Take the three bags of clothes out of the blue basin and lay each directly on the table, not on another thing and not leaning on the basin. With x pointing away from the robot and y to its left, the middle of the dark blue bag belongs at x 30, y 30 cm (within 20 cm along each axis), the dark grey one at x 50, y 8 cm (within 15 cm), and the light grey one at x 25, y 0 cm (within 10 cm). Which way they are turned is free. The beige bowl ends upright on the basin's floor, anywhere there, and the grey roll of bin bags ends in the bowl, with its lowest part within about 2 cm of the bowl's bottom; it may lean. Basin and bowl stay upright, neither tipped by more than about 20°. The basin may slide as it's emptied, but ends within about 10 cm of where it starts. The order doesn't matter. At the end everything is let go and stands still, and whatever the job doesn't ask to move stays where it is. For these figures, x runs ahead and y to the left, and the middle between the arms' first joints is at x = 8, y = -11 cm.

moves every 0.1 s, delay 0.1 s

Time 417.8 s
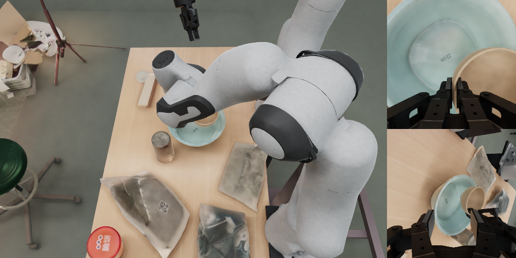C560 R503693465526574438530433432044e575595443 L502733404524597505594475522005e549602327

R502498500 L492512508499499503495
R502498500 L492511508499499503495
R502499500 L492511508499499503495
R502499499 L493509507499499503495
R501499498 L493507505499499503495
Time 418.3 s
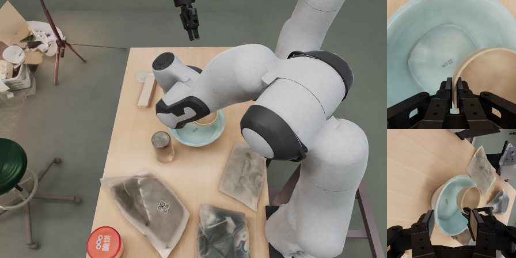C560 R504693465526574438529433432044e575595443 L502736405524597506594475523005e546604328

R501499498 L493505504499500503495
R501499498 L493503503499500503495
R501499498 L493502503499500503495
R501499498 L495502503
R502500498 L497502502
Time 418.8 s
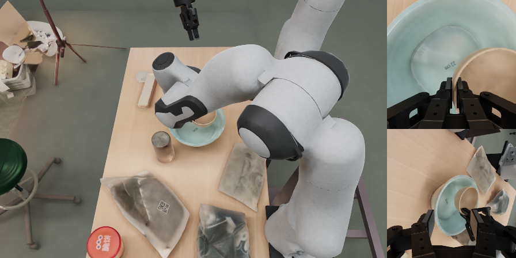C560 R503693465526574438529433432044e575595443 L501737406523597505594476523005e545604329

R502500498 L499501501
R502501498
R502502499
R501502499
hold
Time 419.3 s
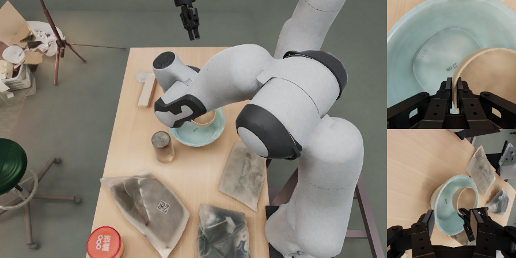C560 R504693465526574438529433432044e576595443 L500737407522597505595477523005e544605329

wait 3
L499512499
L498524498
L498534498
L499539497
L500535498
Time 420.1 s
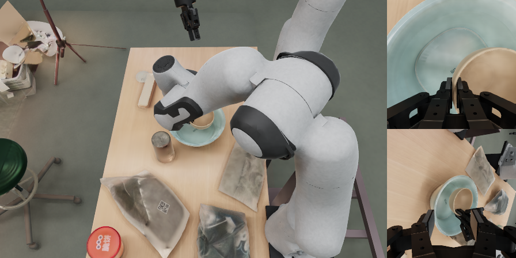C560 R504693464526574438529433432044e576595443 L499742406521598505595478523005e542607330

L501528499
L500518500
L500511501
L499505501
L499502501
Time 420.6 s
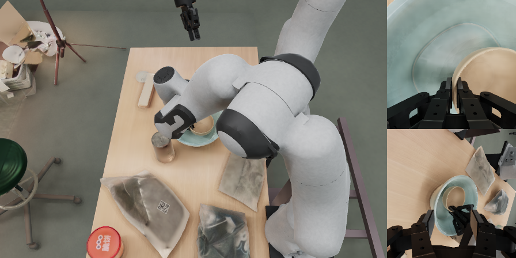C560 R504693464526574438529433432044e576595443 L499752405522597505595477523005e536611333

L499500501501500501521
L499500501501500501521
L500501501501500500520
L501501500500500500511
hold
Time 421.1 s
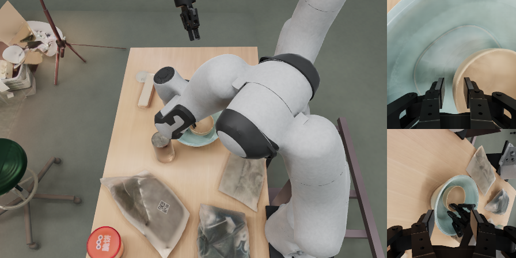C560 R504693465526574438529433432044e576595443 L499752406522597505595478523025e536611333

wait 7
L498488499
L495477498
L493466497
L491456496
L490445490500508501540
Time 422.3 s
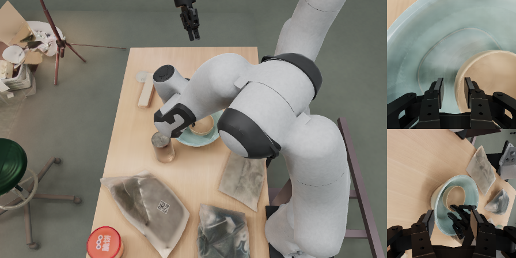C560 R504693464526574438529433432044e576595443 L496748406520598506595479523026e539609331

L489438486500516502540
L488440480500522503540
L487445475500525504540
L485454471500526505538
L484461469500527505528
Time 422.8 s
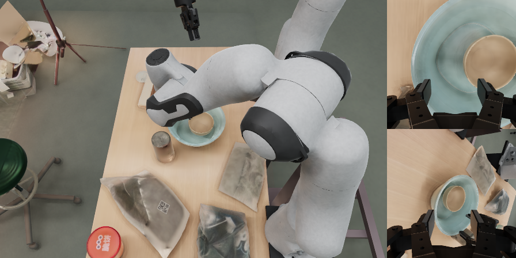C560 R504693465526574438529433432044e576595443 L490731403515599504599485504061e547603327

L482469466499527505519
L482475463499527505510
L481483461498527506500
L483490461498525505500
L487494466498520504500
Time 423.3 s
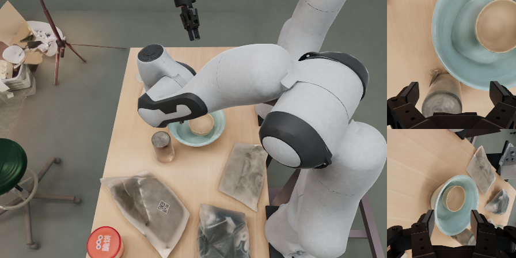C560 R504693465526574438529433432044e576595443 L480722394507600502596494473085e552600323

L491501472499516503500
L494505478499514503500
L496508482500512503500
L497508484500510503500
L497508486500508502500
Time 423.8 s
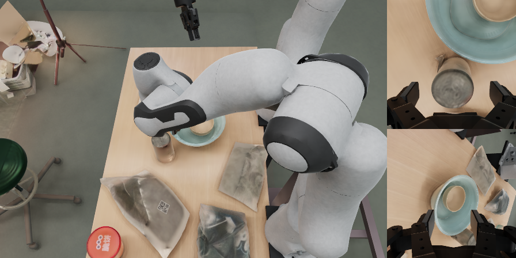C560 R504693465526574438529433432044e576595443 L475724386503600501590498456085e552600322

L497507487500507502500
L497507488500507502500
L497507489500507501500
L497507489499507501500
L498506491499505501500
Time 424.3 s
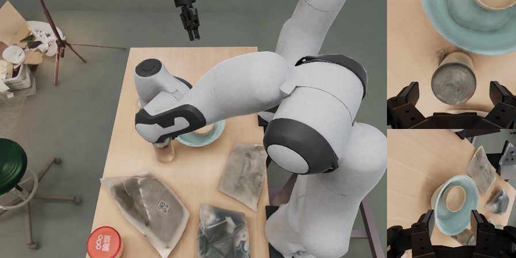C560 R504693465526574438529433432044e576595443 L474726384501600501587500451085e552600321

L498504493500504500500
L500502495
L500501495
L500501495
L500501495
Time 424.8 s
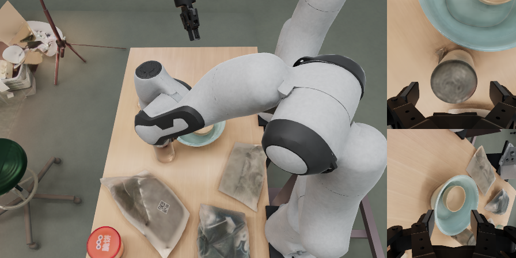C560 R504693465526574438529433432044e576595443 L474727383500600500586500449085e551600321

L500501496
L501500498
hold
L502499502
L502499502
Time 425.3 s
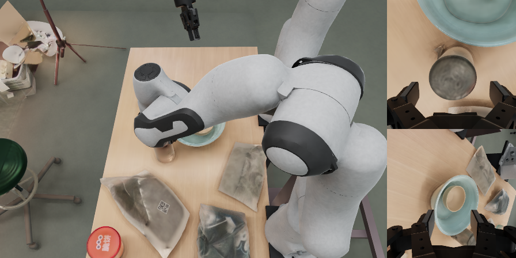C560 R504693465526574438529433432044e576595443 L473727382500600500585500448085e551600321

L501499501
hold
hold
hold
hold
hold
